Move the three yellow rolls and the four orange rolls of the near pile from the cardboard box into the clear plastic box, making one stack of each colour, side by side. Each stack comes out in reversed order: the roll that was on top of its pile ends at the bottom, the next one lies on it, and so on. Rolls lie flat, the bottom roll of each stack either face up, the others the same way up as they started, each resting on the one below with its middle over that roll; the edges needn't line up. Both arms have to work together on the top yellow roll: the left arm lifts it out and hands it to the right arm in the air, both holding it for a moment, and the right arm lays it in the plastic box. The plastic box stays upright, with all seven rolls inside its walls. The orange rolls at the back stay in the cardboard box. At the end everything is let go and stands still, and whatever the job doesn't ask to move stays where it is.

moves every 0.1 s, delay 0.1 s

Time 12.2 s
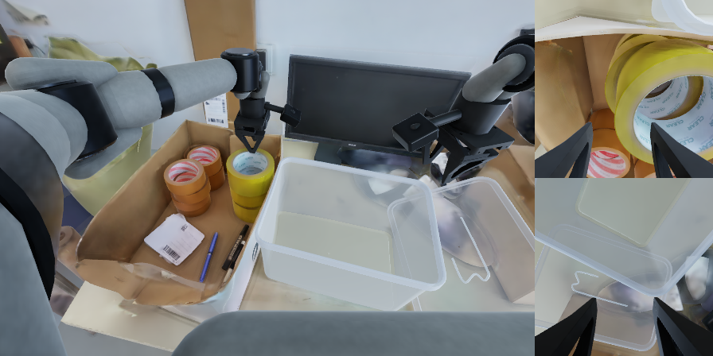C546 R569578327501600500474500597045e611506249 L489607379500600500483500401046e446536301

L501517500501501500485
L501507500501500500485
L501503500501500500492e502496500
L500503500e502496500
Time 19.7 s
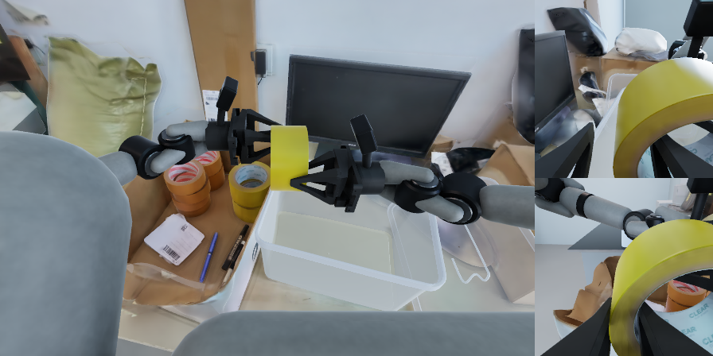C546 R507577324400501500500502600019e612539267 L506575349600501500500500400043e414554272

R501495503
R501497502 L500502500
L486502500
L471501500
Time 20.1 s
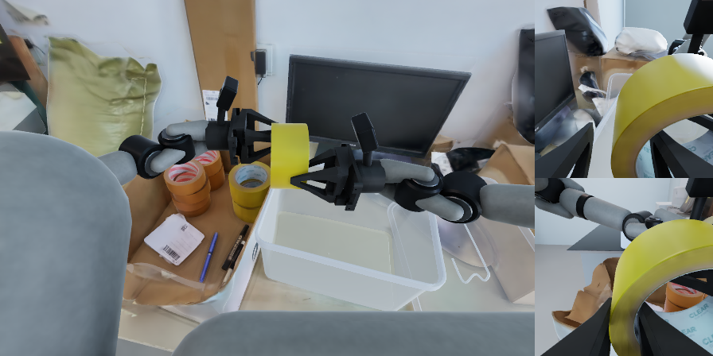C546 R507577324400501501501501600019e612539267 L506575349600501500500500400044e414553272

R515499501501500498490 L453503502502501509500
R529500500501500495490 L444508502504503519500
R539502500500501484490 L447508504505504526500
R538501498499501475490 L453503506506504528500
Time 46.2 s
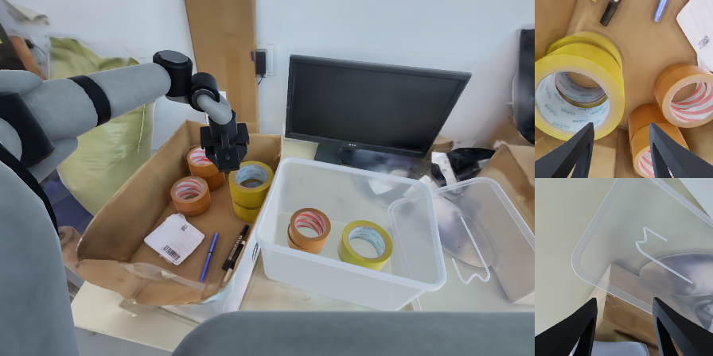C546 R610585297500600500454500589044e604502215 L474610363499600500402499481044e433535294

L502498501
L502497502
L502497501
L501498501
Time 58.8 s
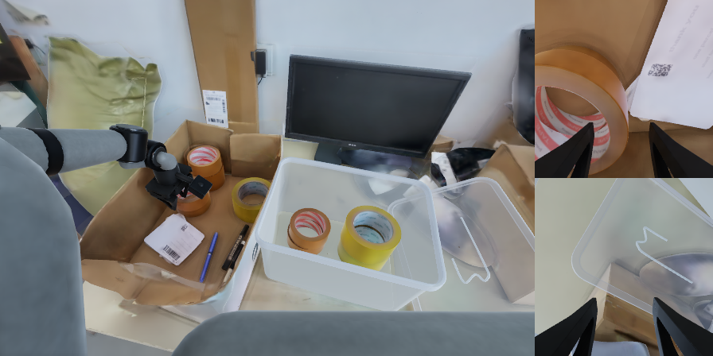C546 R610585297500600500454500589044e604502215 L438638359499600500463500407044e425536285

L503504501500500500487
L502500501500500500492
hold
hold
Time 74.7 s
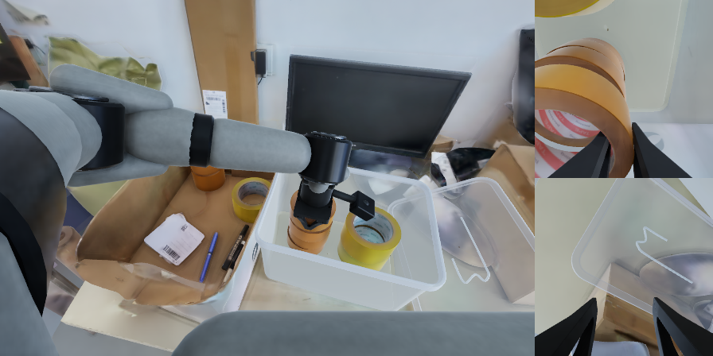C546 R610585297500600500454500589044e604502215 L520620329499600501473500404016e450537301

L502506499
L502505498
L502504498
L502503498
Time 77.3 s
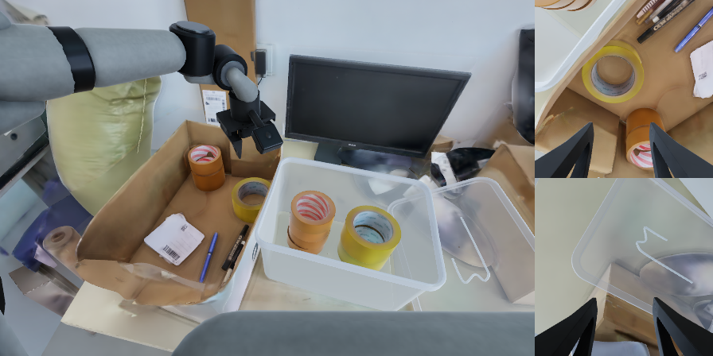C546 R610585297500600500454500589044e604502215 L484595360500600502410501456044e433521290

L478556518498523499500
L496559507498516498500
L502558499498509499500
L505539498499505499500
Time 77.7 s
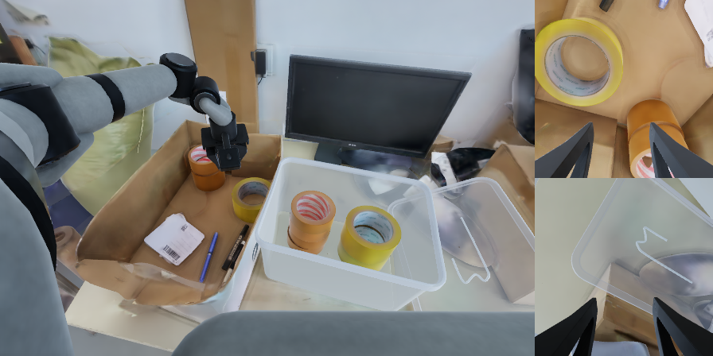C546 R610585297500600500454500589044e604502215 L473615368498600501402499480044e439535297

L505526500
L502511501
L502502501
hold
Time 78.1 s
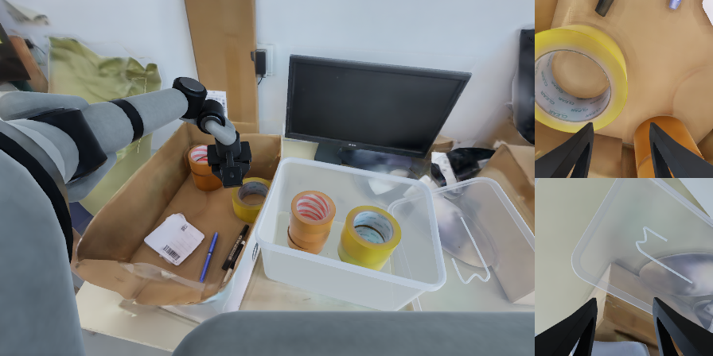C546 R610585297500600500454500589044e604502215 L474625367499600500402499483044e441542299

hold
hold
hold
hold
hold
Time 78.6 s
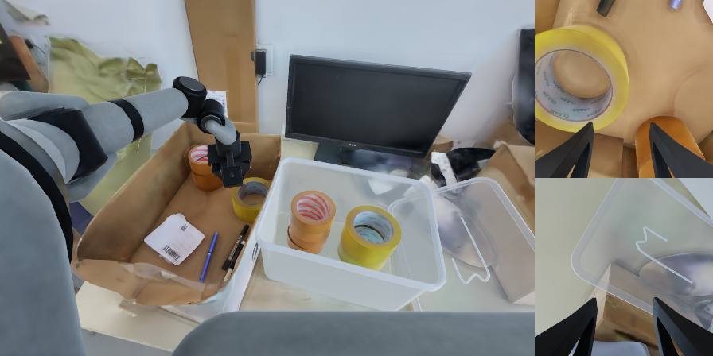C546 R610585297500600500454500589044e604502215 L475625367499600500401499483044e441542299

L501513497
L503526494
L504540491
L504545492
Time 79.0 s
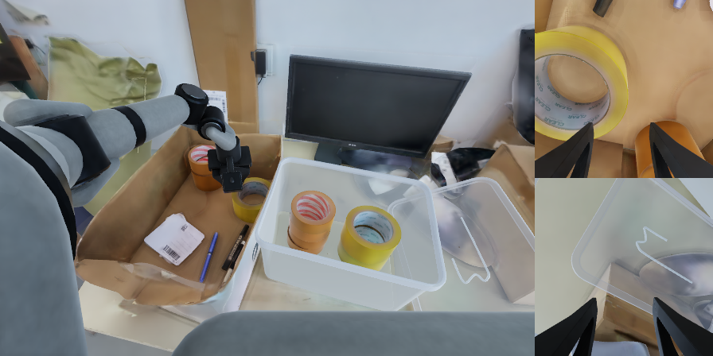C546 R610585297500600500454500589044e604502215 L474628367499600501401499483044e441544299

L504536496
L502526498
L502512500500499499486
L502504501500499499486
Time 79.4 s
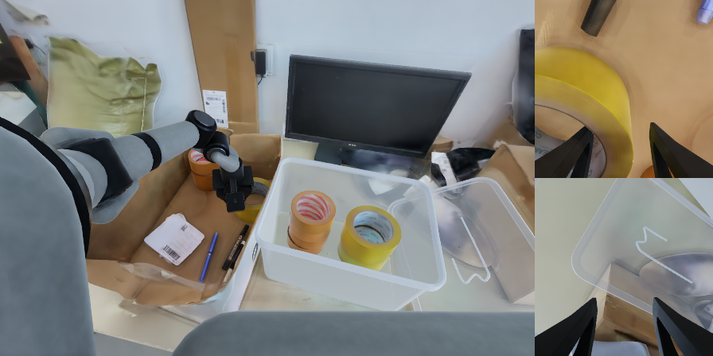C546 R610585297500600500454500589044e604502215 L475643365499600500401499484044e445552299

L501500501500499499492
hold
hold
hold
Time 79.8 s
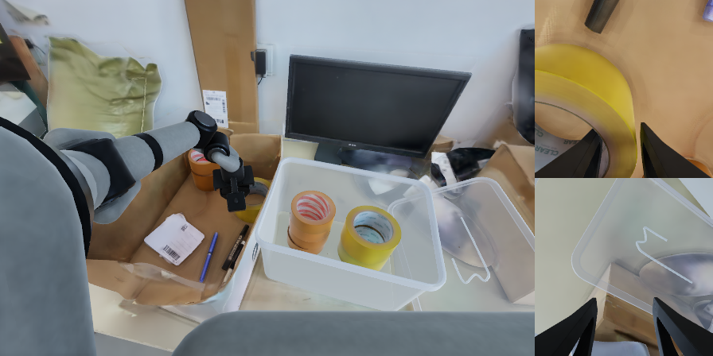C546 R610585297500600500454500589044e604502215 L476644365500600500401500483029e445552299

L500501500500500500470
L499501500500500500470
L499501499500500500480
L499501500500500500480
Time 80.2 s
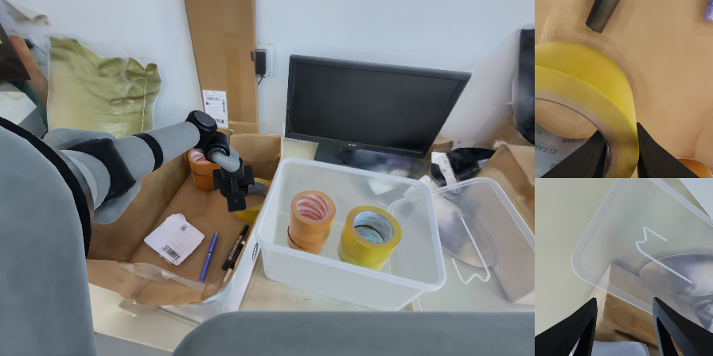C546 R610585297500600500454500589044e604502215 L476644365500600500401500483021e445553299

L500501499500500500480
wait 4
L496491501
L492481503
L486460505
L484440510
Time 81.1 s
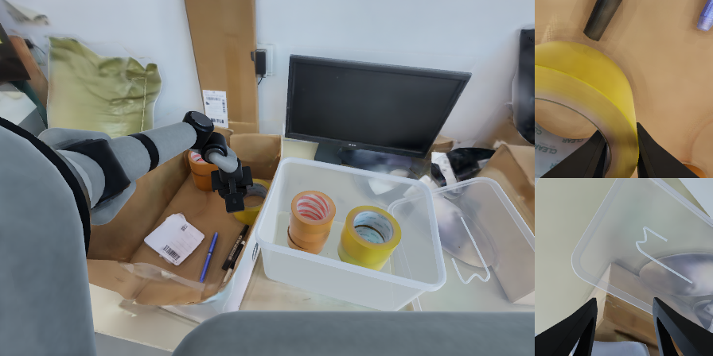C546 R610585297500600500454500589044e604502215 L475643364502600499402502482021e444552299

L487422514504501501490
L491418512504501502490
L495419507
L496422505
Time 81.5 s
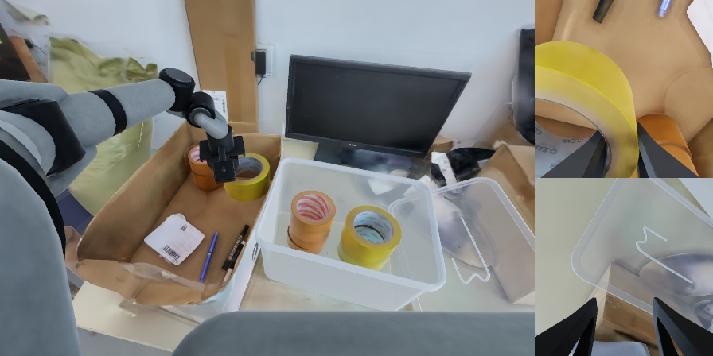C546 R610585297500600500454500589044e604502215 L472616365502600499402502482021e438536297

L506431499
L517439494
L537457484
L549472477
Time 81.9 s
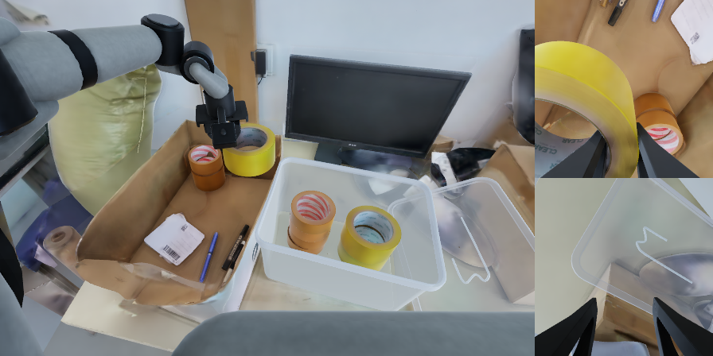C546 R610585297500600500454500589044e604502215 L477594363501600500402501482021e436523293

L557484472
L557489472
L559490472
L563490470
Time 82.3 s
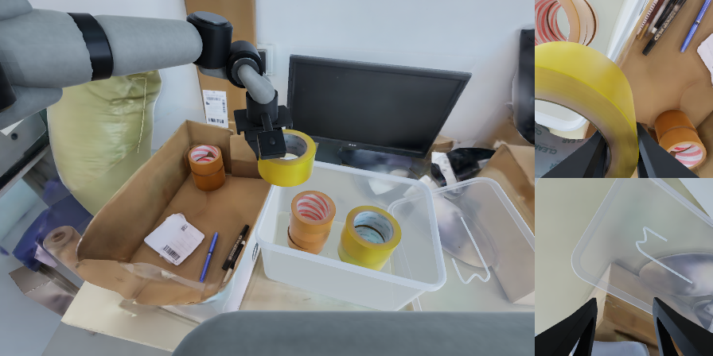C546 R610585297500600500454500589044e604502215 L498591351501600499402501482021e438517292

L564491469
L563492469
L562493469
L562493469
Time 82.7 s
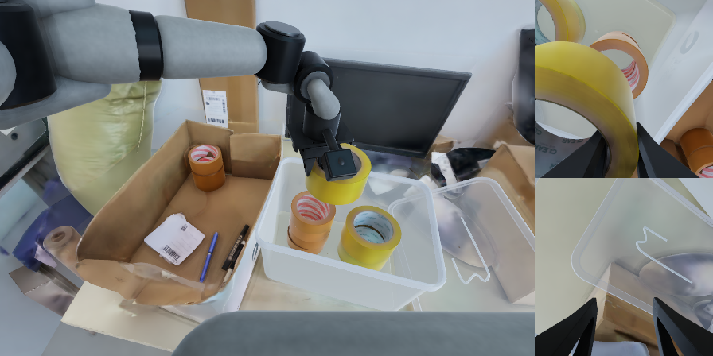C546 R610585297500600500454500589044e604502215 L523590338501600500402501481021e446516296

L553498473
L545504476
L526511486
L515514493
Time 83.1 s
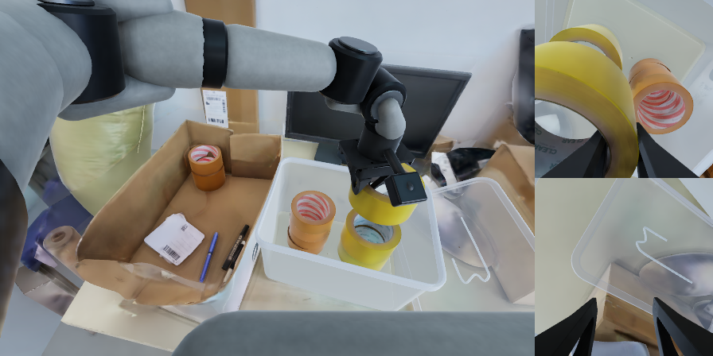C546 R610585297500600500454500589044e604502215 L542592327501600500401501483021e457517300

L505508500
L501501504
L501495504
L501495505
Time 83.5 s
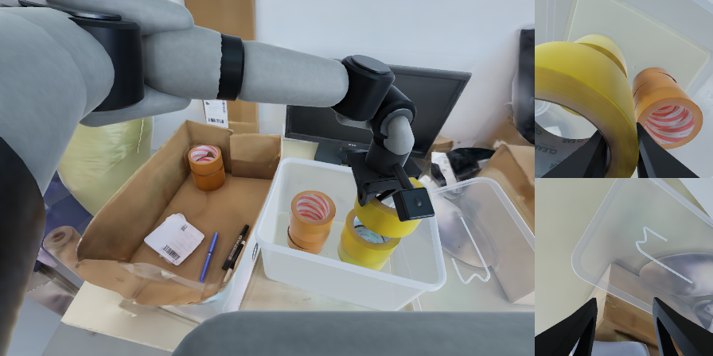C546 R610585297500600500454500589044e604502215 L544596325500600499401499484021e460519302

L501495505
L502495504
L502496503
L500498502
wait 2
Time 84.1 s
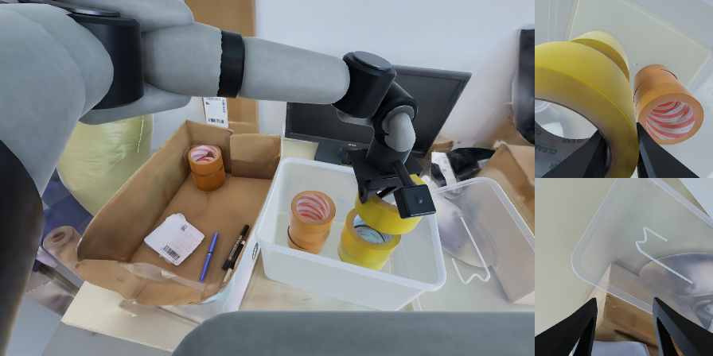C546 R610585297500600500454500589044e604502215 L545595326500600500401500483021e460519301

L501512500
L500525500
L499537498
L499541494
L501532494
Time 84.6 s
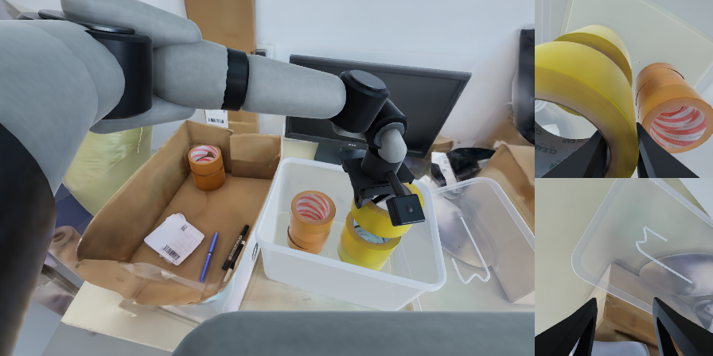C546 R610585297500600500454500589044e604502215 L544604328500600502401500483021e461522302

L503521495
L502513496
L500511495
L500509496
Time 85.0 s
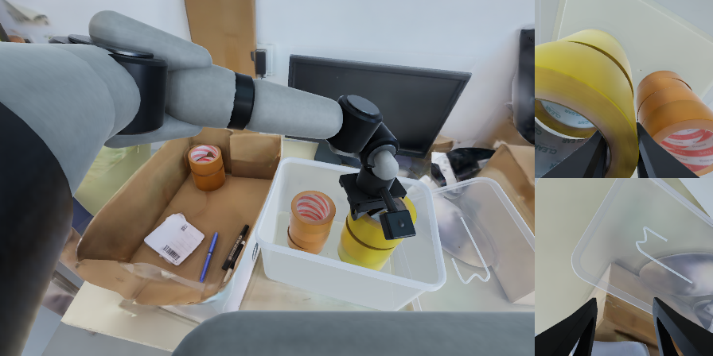C546 R610585297500600500454500589044e604502215 L545611328500600502401501483021e463527303

L501508496
L501506496
L500505495
L500503496499500500525
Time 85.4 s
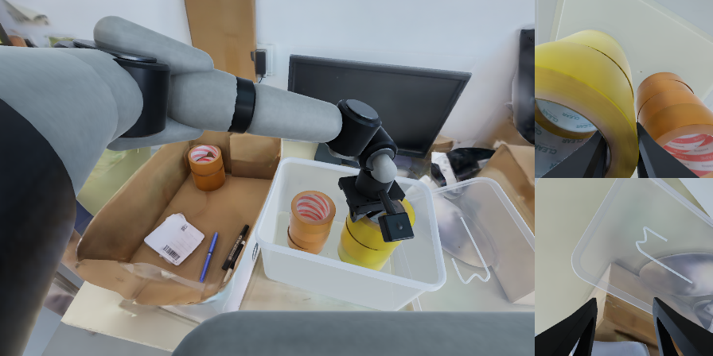C546 R610585297500600500454500589044e604502215 L545612328500600501401501483021e463528303

L500503496499500500525
L499503495498500500521
L498504495498500501505
L498503496
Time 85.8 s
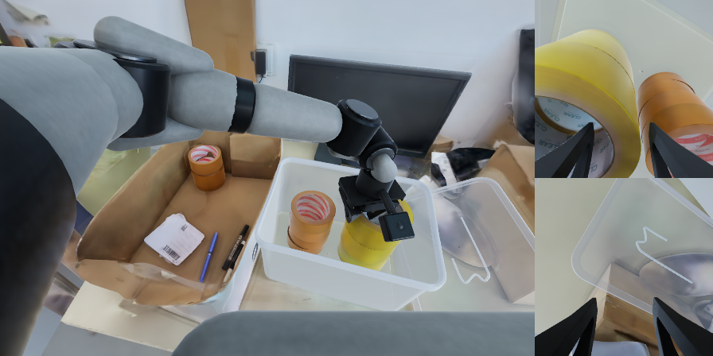C546 R610585297500600500454500589044e604502215 L545612328501600502402501482044e463528303

L499503496
L500502497
L500501498
hold
hold
